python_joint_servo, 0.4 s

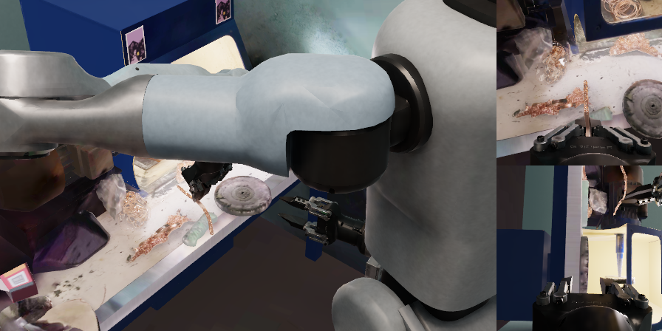R joints -74 71 -2 81 -80 -2 34, 416 -22 10, 87 50 0, 0 0 100, 42. L joints -27 -42 83 -118 -137 -1 -67, 441 161 95, 41 4 -91, 10 -100 0, 7. Camera -420 566 877, 69 -41 -60, -52 -86 0
right.servo_j([-1.284, 1.232, -0.038, 1.415, -1.403, -0.029, 0.600])
right.gripper.move(0.042)
left.servo_j([-0.476, -0.737, 1.448, -2.063, -2.384, -0.018, -1.161])
left.gripper.move(0.007)

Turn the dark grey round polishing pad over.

right.servo_j([-1.275, 1.238, -0.043, 1.405, -1.413, -0.036, 0.598])
right.gripper.move(0.041)
left.servo_j([-0.477, -0.736, 1.448, -2.064, -2.384, -0.018, -1.161])
left.gripper.move(0.000)
